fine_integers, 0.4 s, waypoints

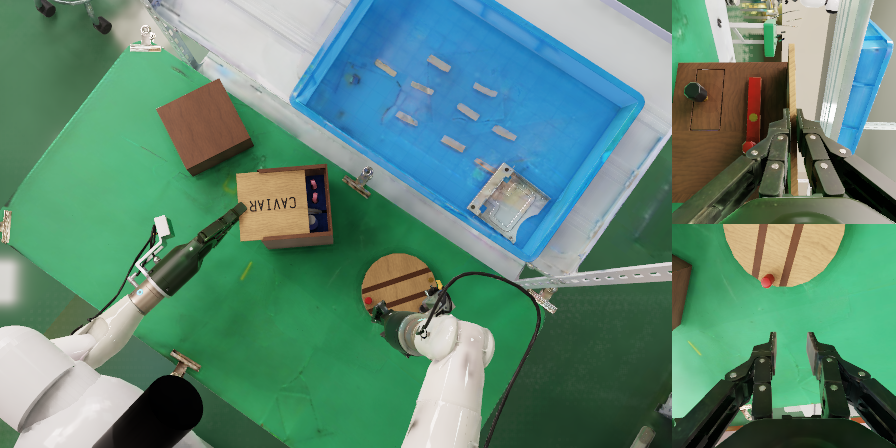R 394 -206 189, -6 20 -98, -33 -93 -17, 29. L 414 181 139, 99 -15 0, 0 0 100, 6. Camera 329 -141 1539, 13 10 -99, 60 -80 0
39366,-20645,18917,-29088,4821,1327,2867,41419,18138,13867,12795,10948,10947,588

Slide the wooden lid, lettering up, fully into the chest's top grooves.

39359,-20624,18926,-29095,4813,1324,2952,42324,17124,13854,12765,10968,10965,0
